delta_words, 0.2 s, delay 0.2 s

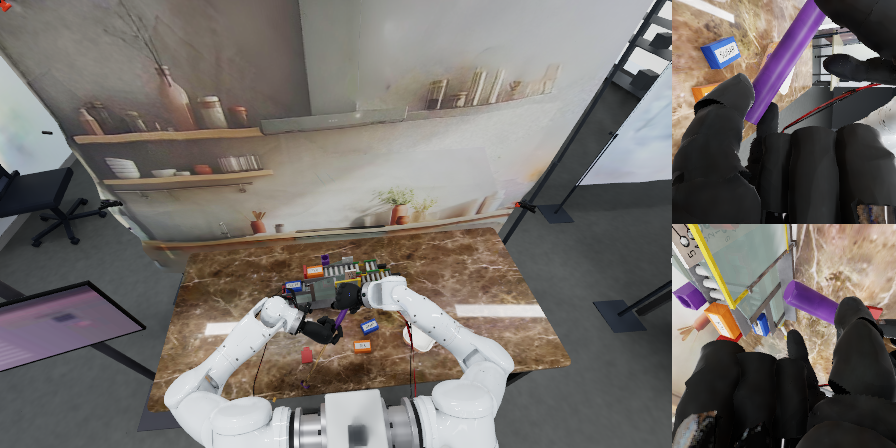R 15 997 489, -13 98 -14, 84 4 -53, 42, tips -2 -114 212, 10 -172 197, -24 -127 100, -12 -129 91, 9 -120 82. L -20 1052 435, 54 66 52, 78 -16 -60, 18, tips -19 129 201, -11 149 190, -28 125 101, -16 122 93, 2 118 86. Camera 1237, -2 75 66, 100 2 0

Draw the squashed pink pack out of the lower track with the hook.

R right 2 down 26 away 2 tipaway 0 close 42t514485493i508515491 L up 1 tipaway 0 close 18t500500500
